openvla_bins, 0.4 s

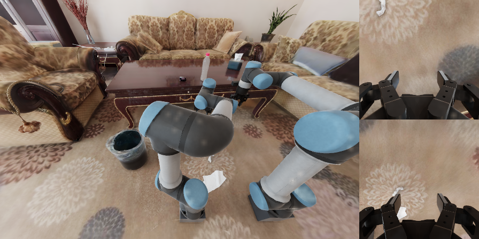R 424 -112 866, -4 73 69, 98 -10 16, 60. L 178 -52 914, 0 57 82, -96 -24 17, 64. Camera 970, 2 -74 -67

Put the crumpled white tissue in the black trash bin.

127 127 128 129 128 128 180 155 212 146 112 133 137 173
